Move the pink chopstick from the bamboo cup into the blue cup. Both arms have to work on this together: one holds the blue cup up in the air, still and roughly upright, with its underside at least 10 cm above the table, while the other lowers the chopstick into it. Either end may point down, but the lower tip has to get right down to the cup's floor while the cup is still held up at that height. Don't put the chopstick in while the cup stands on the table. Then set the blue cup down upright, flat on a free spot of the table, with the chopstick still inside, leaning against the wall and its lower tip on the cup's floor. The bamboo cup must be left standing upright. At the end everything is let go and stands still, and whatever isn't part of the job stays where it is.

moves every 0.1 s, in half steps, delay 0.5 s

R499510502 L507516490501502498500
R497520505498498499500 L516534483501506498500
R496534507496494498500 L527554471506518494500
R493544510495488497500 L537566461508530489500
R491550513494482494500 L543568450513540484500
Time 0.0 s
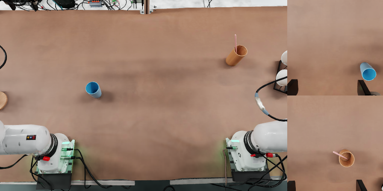C570 R624640418498599510600502501090e630591295 L370644402497599488600503500089e370591293

R492550514492476494500 L541564440514544482500
R494550515491474491500 L539560439517548482500
R497550514490472490500 L539560439518548480500
R497550514490470490500 L538560441518550480500
R497548514490470490500 L537562443518548480500
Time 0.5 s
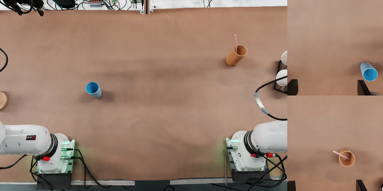C570 R623645419498600507600501504090e630592296 L373652401499599488600500492089e370591290

R499546515488470489460 L536560445518548480460
R498544517488470489460 L537560447518548480460
R498542517488470489460 L539560448518550480460
R499542515488470489466 L538558450518550480466
R501542514488470489481 L540558451518548478481
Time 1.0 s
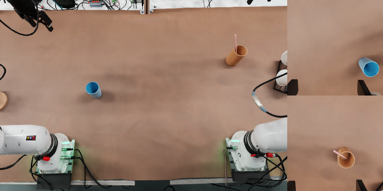C570 R622655420501600501598499520090e629594302 L380665394507600494592491462089e370589278

R502542513486470488491 L539556453517548477491
R502544513486470488500 L539556453517548477500
R500544513486470488500 L540556455518548478500
R500544513486470488500 L541556456518548478500
R501544512485470490500 L541556456518548480500
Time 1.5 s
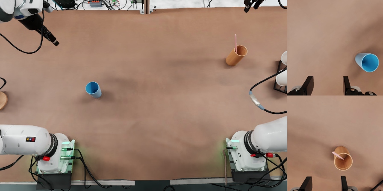C570 R621665422506600494593497537042e628596308 L386678386517598498575486435044e369588270

R503542511485468490500 L541554456518548480500
R503542511487468491500 L542554459518548478500
R506542510488470489500 L543554462518548478500
R504542509488470489500 L541556465518548478500
R505544507488470489500 L542558468518548480500
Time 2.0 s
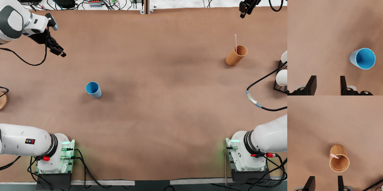C570 R620675423513598488584496554038e627600315 L392691379529596498549483415039e367588267

R506544510488470489500 L542562473516546479500
R507548508489472492500 L544572473515546481500
R510550507490476493500 L544578478514544482500
R509538509494484494500 L535566485511534488500
R510530507498490495500 L532560490506522492500
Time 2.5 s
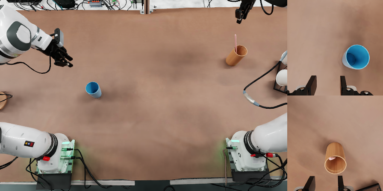C570 R621685424520596483573497569038e625603320 L399703372539592495518487403039e365589268

R509522505500492496500 L531552494505512496500
R508516502500494496500 L530546495505506496500
R509514500502494496500 L525542495505504496500
R507512499 L522536496
R507510499 L517526498
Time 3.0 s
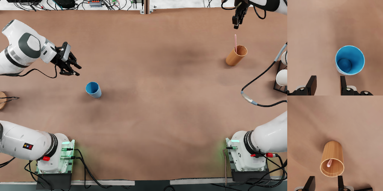C570 R621694424525594479563500578038e624606324 L406715365547588490490493401039e366589274

R510508498 L513520500
R511506497 L515518501
R511506497 L515520501
R511506497 L516522500
R513506498 L516524500
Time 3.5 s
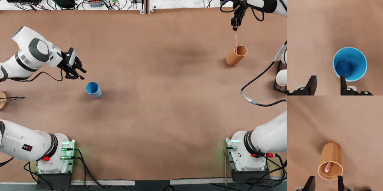C570 R622698425526594479562500579038e624607325 L410722364548587488486494401039e368589280

R513504498 L513520500
R513502498 L512514502
R513500498 L510510503
R512500499 L509506505
R512498499 L507504504
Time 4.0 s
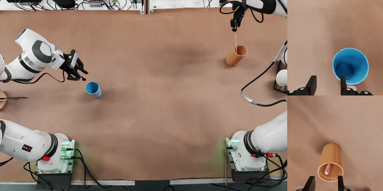C570 R622699424526594479562500579038e624607325 L411725363548587488486495401039e369589282

R512498499 L507504504
R510498498 L506504501
R506498497 L504504500
R505496496 L503504499
R505494496
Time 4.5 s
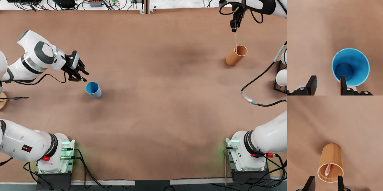C570 R622700424526594479561500579038e624607325 L412727363548587488486495401039e369589283

R503494495
R502494496
hold
hold
hold
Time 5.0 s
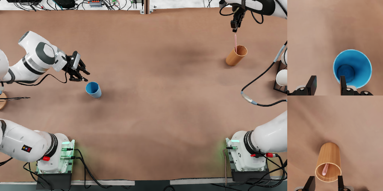C570 R623700424528594480561499580038e624607325 L413727363548587489486496401039e370589283

R499504502
hold
hold
hold
hold
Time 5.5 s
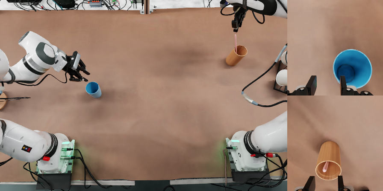C570 R623699424528594480560499580038e625606324 L413727363548587489486496401039e370589284

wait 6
R502522496 L511516497
R506540489500502500500 L521534491
R511556483 L530548486
R513558480 L530556482
R510552481 L528552486
R509540482 L521544491
R505528487 L516532495
R506522489 L513526498
R505518491 L512520499
R505516491501506498500 L513518500
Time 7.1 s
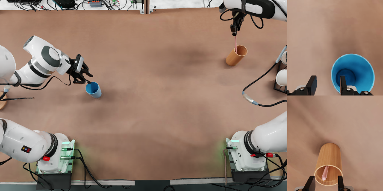C570 R625707422527594480560499580038e625606324 L417732361549587490486497401039e372590287

R506516489501506498500 L514520499
R507518490501506498500 L516520500
R504514493501506498500 L513518500
R503510495 L510512503
R500504496 L507508504
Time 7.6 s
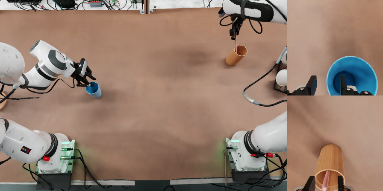C570 R625712420527594480560500580038e625606324 L419738360549587490486496401039e375591291

L505504507
L505504507
L505504507
L506504506
L504504505
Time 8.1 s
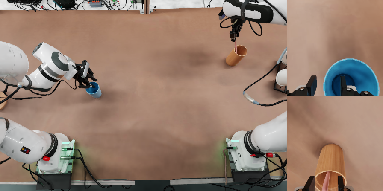C570 R626715419527594479560500580038e626606324 L421740359548587490486496401039e376592293

L503502504
R500500500501500498462 L502500501500500500460
R500500500501498498462 L500500500500500500460
R500498500501498498464 L498498499500500500461
R498498499501498498480 L498498499500500500476
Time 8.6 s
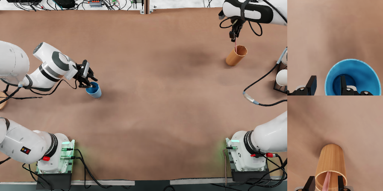C570 R626715419527594479562500579038e626606324 L421741359548587490486496401039e377592293

R498498499500500500492 L498498499500500500491
R498498499500500500492 L498498499500500500491
R498498499500500500492 L498498499500500500491
hold
hold
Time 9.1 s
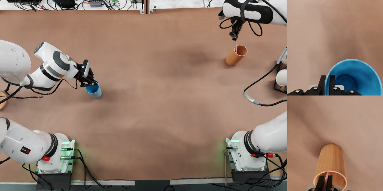C570 R626715419527594480562499579008e626606324 L421741360548587489486496401009e377592294

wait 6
R497478501 L498488499
R496460503 L498480499
R496430503503500504492 L500466500
R497408501505500507492 L500454500
R497406501504500509492 L501448498
R496402498504498514492 L504440497
R496404498502498517492 L506436494
R496404500501498519492 L504432493
R497430501500498516492 L502444492
R486414501503498520492 L506434497
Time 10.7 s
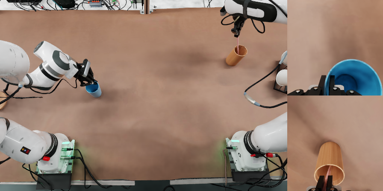C570 R626707420528595483562496578008e626604321 L421739360548587490485497401009e376592293

R473398499504498522492 L512426504496496500491
R449400493504496522492 L517424511496496500491
R432410491504494522492 L522426518496494500491
R416428487504492522492 L526434519497494501491
R435458490500492518492 L518454509
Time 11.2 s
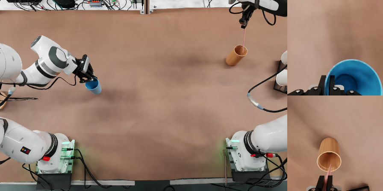C570 R627689420524596488562495578008e627599313 L423731362548587491485498401009e374590287

R430472490500490518492 L521462511
R422480488499490520492 L524466515
R408480485499488522492 L529464522495496502491
R425482487500488521492 L522470518495496502491
R422478485500488521492 L527478521495496502491
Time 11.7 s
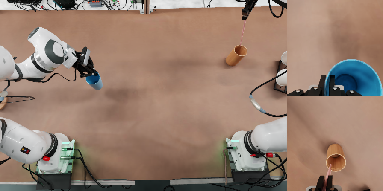C570 R618673418515599493562496579008e627596307 L427721366549587493488498401009e371589282

R418478483502486522492 L530486525494498503491
R407476482503486524492 L536488531494496503491
R426482485503488520492 L532494526494498503491
R424482485505488521492 L534500530494498503491
R418484483504488522492 L537504533494498503491
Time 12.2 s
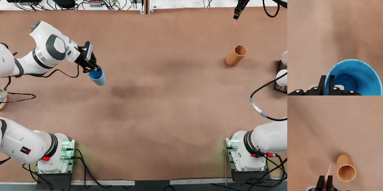C570 R605669415508600495558500581008e625594304 L432715370549587494490499401009e372589281

R408482480505486525492 L543504539494496503491
R427486484503488520492 L536504531494496503491
R424484485503488520492 L538506534494496503491
R418484483505488521492 L539506537495496504491
R406480484506486523492 L545504542495496504491
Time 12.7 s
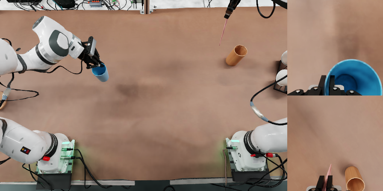C570 R591665413499600497554503584008e624593301 L437712375550587496492500400009e373589283

R426484485505488521492 L537504536495496504491
R424484485505488521492 L538506539495496504491
R420484484504488522492 L537506540497496505491
R408482485505486525492 L542506545497494505491
R427484488503488520492 L535506537497496505491
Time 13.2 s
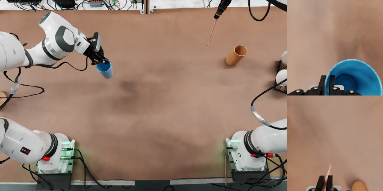C570 R577662410490600500549505587008e623593298 L443712380550587496493499400009e377591288

R423484486503488520492 L536508539497496505491
R418484488504486522492 L537508540497496505491
R406482486505486525492 L541506547497494505491
R426484490505488521492 L534506539499494506491
R424484489505488521492 L536508539499494506491
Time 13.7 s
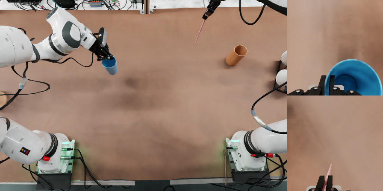C570 R562660407481598502544507590008e622592296 L450711386550586496495498400009e380592293

R417484490505488521492 L537508540499494506491
R406482488506486523492 L542506545498494504491
R425486492503488520492 L534506539498496504491
R421488492505488521492 L533508540
R416490496504488522492 L532508538497496505491
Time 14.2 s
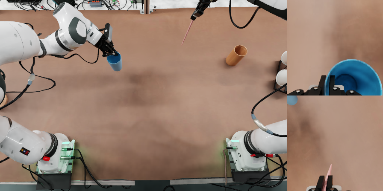C570 R548657404472596503538508592008e621592295 L456710391550587497497498400009e383594298

R403490496505486525492 L536506539497496505491
R421494499502488522492 L529506531497498505491
R416498500502488522492 L528506528
R411500505502488522492 L524508527
R398500504503486524492 L524506527
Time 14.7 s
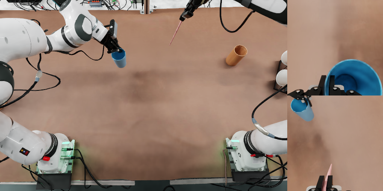C570 R535655401464593505532508594008e619592295 L462710397550587498499499400009e386596302

R416500505503488520492 L519506519
R412500507501490519492 L518506517495498504491
R407496509500492516492 L516506513495498504491
R397494511500492516492 L514506512495500504491
R409492513499494515492 L510506510495500504491
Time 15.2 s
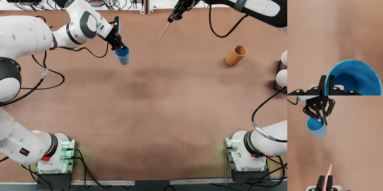C570 R521654398455589505526507596008e618593295 L466710401550587499500499400009e388599306

R416494517496496512492 L507506508495500504491
R427494522495498509492 L506508506495500504491
R433492523496500507492 L505506503495500504491
R439494524 L504506502495500504491
R446496525 L504504502
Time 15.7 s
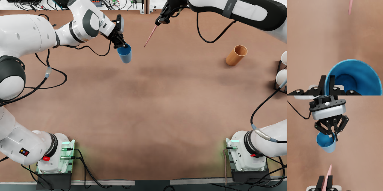C570 R507656395450586505521506598008e615594298 L469710404550587500500500400009e390600308

R457496525 L503504504
R464496526
R468496526
R466496525
R464498524
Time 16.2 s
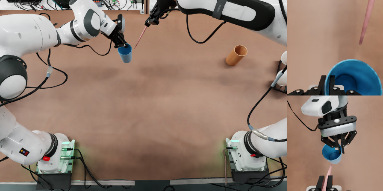C570 R496655394447585504519508598008e612596303 L470710404549587499500499400009e390601309

R465498522 L496498498
R472498523 L496498498
R478498524 L496498498
R483498527 L497498496
R486498526 L497498496
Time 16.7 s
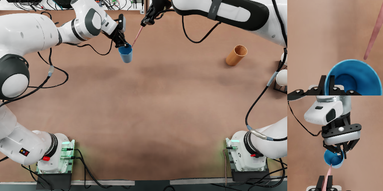C570 R492655394447585504519508598008e610598305 L470711405548588498500498400009e391601310

R488498523 L496498498
R489498517 L496498498
R494498508 L497498496
R497496501 L497498496
R500496496 L497498496
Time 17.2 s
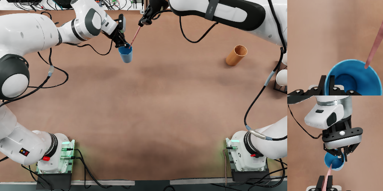C570 R490655394447585504519508598008e608599306 L470711405548588498500498400009e391601310

R504498493 L497498496
R506500494 L497498496
R507500495 L497498496
R507500495 L497498496
R507500495 L497498496
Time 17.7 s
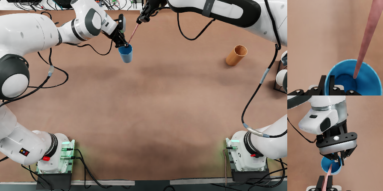C570 R488655397445584504519508598008e607601309 L470711405548588498500498400009e391601310

R507500495 L497498496
R506500497
R506500497
R506500497
R505500498
R505502498
R505502498
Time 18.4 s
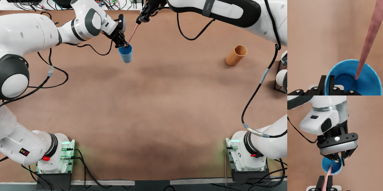C570 R487655397445584503519509598008e607601309 L470711405548588498500498400009e391601310

R504504500
R504502500
R504502502
hold
hold
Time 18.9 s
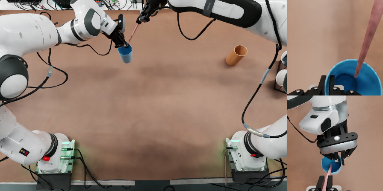C570 R488655396446584503519509598008e607601309 L470711404548588498500498400009e391601309

hold
hold
R493518501
R487540502
R481566501
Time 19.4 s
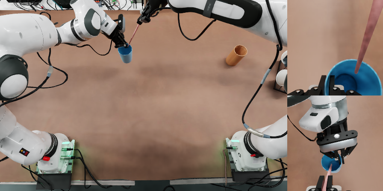C570 R488655396446584503519509598008e607600309 L470711404548588498500498400009e391601309

R474584502
R467594503
R461592502
R462570503
R464560503503494504492
R468548505503494504492
R470544505503496504492
R470540505
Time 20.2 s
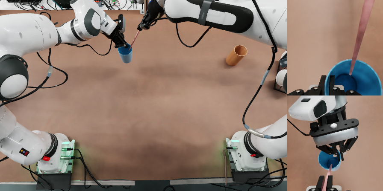C570 R488667396447585504521509597008e607601309 L470711404548588498500498400009e391601309

R473536504
R473532504501494503492
R475528505501494503492
R475528505503494504492
R475528505504494502492
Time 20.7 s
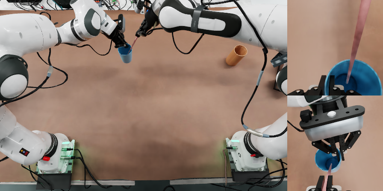C570 R485677396447585504522509597008e605603312 L470711404548588498500498400009e391601309

R473528504
R476522503
R478518504
R479512505
R479510505
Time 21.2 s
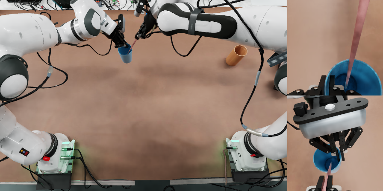C570 R484681396447585504521509597008e604604313 L470711404548588498500498400009e391601309

R481510506
R481510506
R482508504
R484504505
R486498504
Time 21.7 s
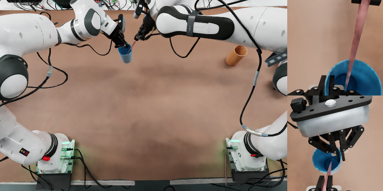C570 R484683396447585504521509597008e603605314 L470711404548588498500498400009e391601309

R491494504
R495494504
R499496502
hold
R502500496
R502502496
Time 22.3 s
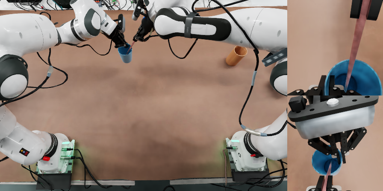C570 R482685396446584504519508598008e602606315 L470711405548588498500498400009e390601309

R504502497
R504502497
R504502497
hold
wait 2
R503500499500502500530
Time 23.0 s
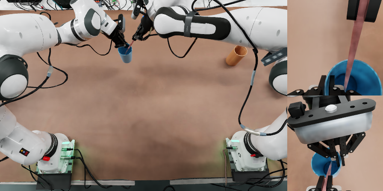C570 R481684397446584504519508598008e602606316 L470711404548588498500498400009e391601309

R503500499500502500530
R503500499500502500530
R503500499500502500519
R503500499500502500506
hold
hold
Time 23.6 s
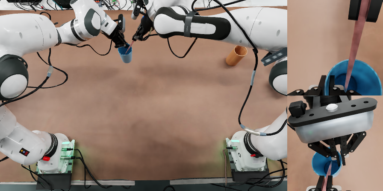C570 R481685397446584504519508598014e602606316 L470711404548588498500498400009e391601309

hold
hold
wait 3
R512484499 L501516503
R521468500 L502534501
R536448497 L502562501
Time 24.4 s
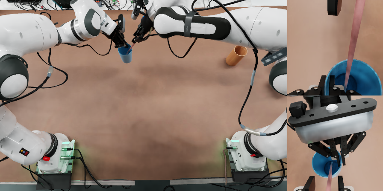C570 R481685397446584504519508598038e602606316 L470711405548588498500498400009e391601309

R549434490 L502586501
R544446485 L501572498
R548446474 L499578497
R548454465495498502500 L499572497
R542462464495496502500 L499560497
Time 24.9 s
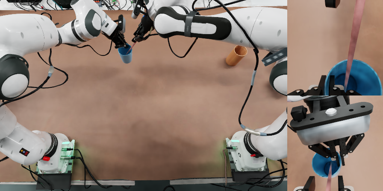C570 R482683398446584505520507598038e603606315 L470713405548588499500498400009e391602310

R539466464495496502500 L499556497
R533472468496494503500 L499550497
R527478471496494503500 L499542497
R520482475498494504500 L501536498
R517484477498494504500 L501528498
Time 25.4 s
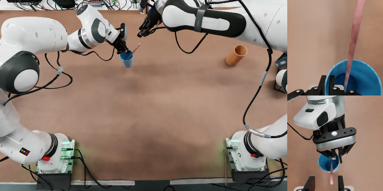C570 R489674397447584506522506597038e607601310 L470727405548588498500498400009e394606316

R511486479497494505500 L502518501
R509486480495494504500 L502514501
R509486482495492504500 L504512502
R509484482498492504500 L502516501
R509482482498492504500 L502518501
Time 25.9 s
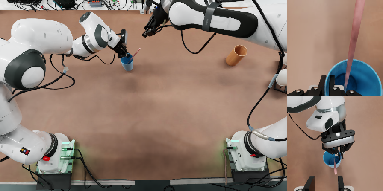C570 R495670394448585506522507597038e610598304 L469736405547588498500498400009e396610320

R508484481498494504500 L502518501
R506486480497494505500 L504512502
R502488483497494505500 L504506502
R501488485497494505500 L503504499
R500490487498494504500 L503504499
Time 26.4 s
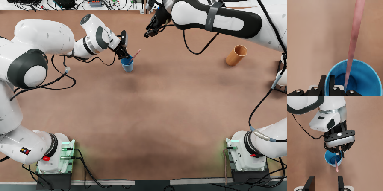C570 R497669393447585506522507597038e611597303 L469740405548588498500498400009e396611321

R499490488498494504500 L503504499498500499525
R501490489498494504500 L503504499500500500525
R501492494 L501504498500500500525
R502496496 L501502498500500500516
hold
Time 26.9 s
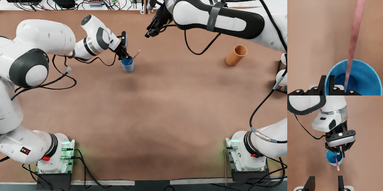C570 R498668392447585506522507597038e612596301 L469741405548588498500498400009e396612322

hold
hold
hold
hold
hold
